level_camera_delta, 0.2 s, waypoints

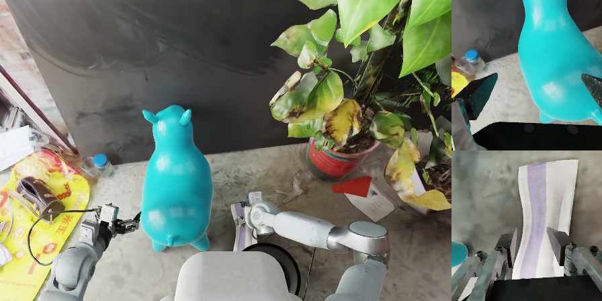R 55 1498 508, -22 95 23, 97 19 16, 42. L -329 1178 453, 22 59 77, 96 0 -27, 101. Camera 1566, -1 87 49, 100 1 0

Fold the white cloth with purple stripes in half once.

R539428506500499500533
